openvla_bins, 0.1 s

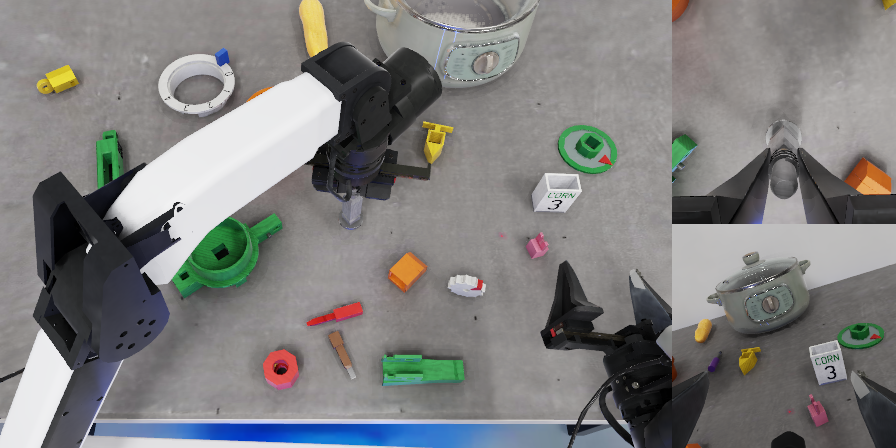R 279 56 587, -6 -81 59, 93 16 32, 88. L 22 -45 698, 1 25 97, 99 14 -5, 17. Camera 706, 2 -46 -89

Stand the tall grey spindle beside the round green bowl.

128 128 128 128 128 128 255 124 131 126 127 135 139 0
